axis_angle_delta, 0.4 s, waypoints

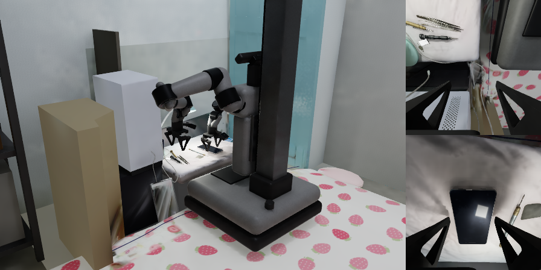R 421 -142 93, 0 0 -100, -15 99 0, 89. L 305 192 221, 0 1 -100, -100 -3 0, 89. Camera -1073 1162 894, 72 -60 -34, -64 -77 0

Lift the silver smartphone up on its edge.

right position: 0.1 0.1 -1.1; rotation: 0.32 -0.86 -0.40 0.5
